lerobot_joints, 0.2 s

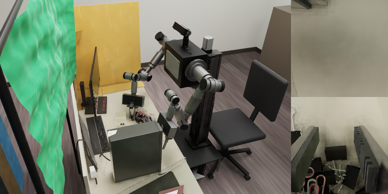R joints 137 -104 -119 -72 21 99 -17, 397 -1 39, 19 29 -94, 83 -56 0, 27. L joints -107 -100 102 -141 18 143 1, 335 401 129, 27 1 -96, 2 -100 -1, 92. Camera 822 1475 1274, -28 -78 -56, -94 34 0
{"right_j1.pos": 136.8, "right_j2.pos": -103.5, "right_j3.pos": -119.2, "right_j4.pos": -71.8, "right_j5.pos": 21.0, "right_j6.pos": 99.0, "right_j7.pos": -17.2, "right_grip.pos": 29, "left_j1.pos": -106.7, "left_j2.pos": -99.9, "left_j3.pos": 101.6, "left_j4.pos": -141.3, "left_j5.pos": 17.6, "left_j6.pos": 143.5, "left_j7.pos": 1.3, "left_grip.pos": 100}

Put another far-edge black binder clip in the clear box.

{"right_j1.pos": 136.7, "right_j2.pos": -103.4, "right_j3.pos": -119.3, "right_j4.pos": -71.4, "right_j5.pos": 21.1, "right_j6.pos": 98.5, "right_j7.pos": -17.8, "right_grip.pos": 28, "left_j1.pos": -106.7, "left_j2.pos": -99.9, "left_j3.pos": 101.6, "left_j4.pos": -141.3, "left_j5.pos": 17.6, "left_j6.pos": 143.5, "left_j7.pos": 1.3, "left_grip.pos": 100}
